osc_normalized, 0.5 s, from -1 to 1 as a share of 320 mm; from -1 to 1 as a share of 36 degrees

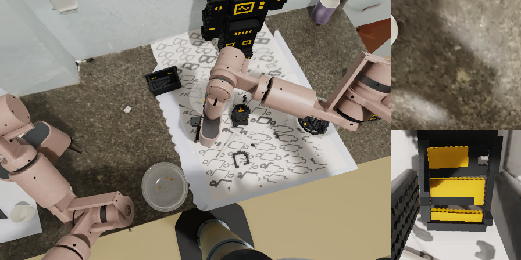R 436 -33 40, 2 4 -100, 92 -38 0, 41. L 424 407 122, 0 -2 -100, 66 -75 1, 82. Camera 214 64 833, 29 -7 -96, -25 -97 0

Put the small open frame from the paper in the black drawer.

[-0.002, -0.002, 0.077, -0.004, -0.011, -0.010, 0.49, 0.000, 0.000, 0.000, 0.000, 0.000, 0.000, -0.99]
